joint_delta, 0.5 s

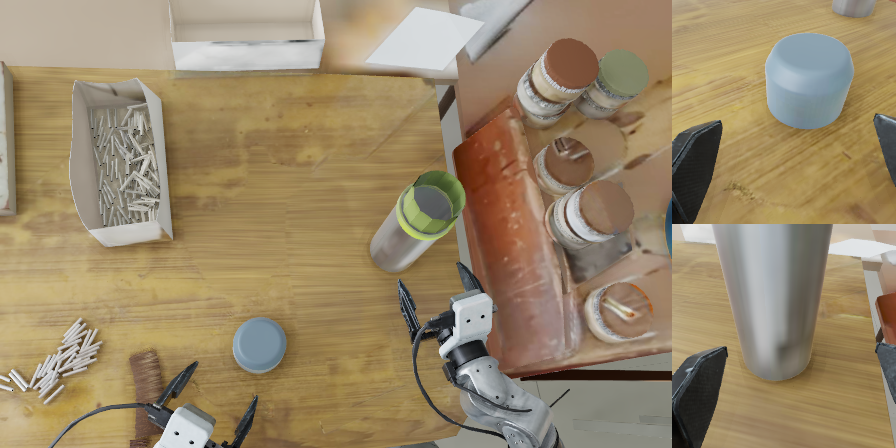R joints -18 -21 14 -48 47 56 -38, 321 -69 73, 94 24 -25, 25 -97 0, 82. L joints 37 31 43 -40 -39 22 -51, 189 214 43, 81 -51 -28, -53 -85 2, 82. Camera 130 191 876, 31 -15 -94, -5 -99 14

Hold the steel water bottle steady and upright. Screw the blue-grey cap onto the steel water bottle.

R504525626509396415435500 L499493477481514498510500
